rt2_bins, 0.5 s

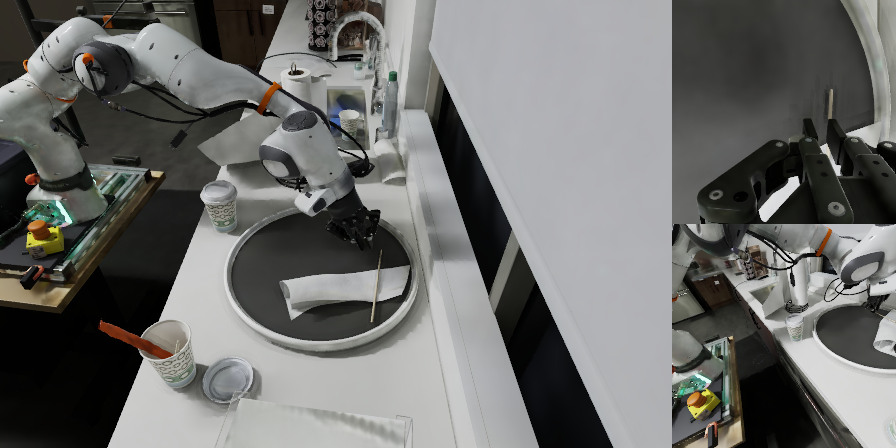R 840 -148 71, 40 4 -92, 92 -7 40, 17. Camera 865 -895 755, -10 76 -64, 99 13 0

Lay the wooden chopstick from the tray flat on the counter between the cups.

0 138 128 123 122 128 129 208
